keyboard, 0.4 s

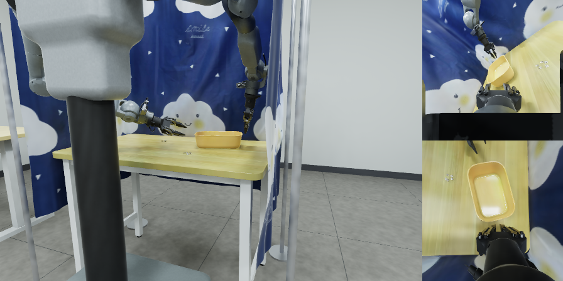R 175 186 1242, -11 98 14, 28 -10 95, 18. L -142 185 1275, 92 34 20, -9 66 -75, 51. Camera 265, 0 18 98, 100 1 0

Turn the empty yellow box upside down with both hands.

R> d3 f19 w8 e2 j1 x1 L> d8 f4 w1 i1 l1
